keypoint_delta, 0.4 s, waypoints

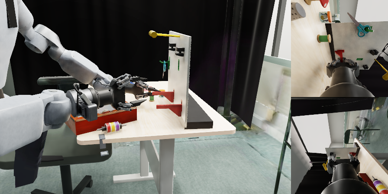R -4 222 790, 82 0 57, 0 100 0, 69. L 60 329 1117, 91 2 -41, 3 -100 1, 14. Camera 406, 0 30 95, 100 0 0

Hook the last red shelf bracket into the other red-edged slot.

R500500500500495500500504500 L500506500500514500501486500
